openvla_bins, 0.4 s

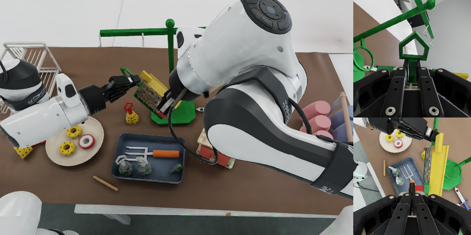R -32 -37 580, -43 27 86, 51 -71 48, 0. L -123 -110 692, 77 -45 46, 35 -30 -89, 13. Camera 856, 0 -52 -85

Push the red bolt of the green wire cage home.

126 140 123 127 127 128 0 128 128 127 128 128 128 1
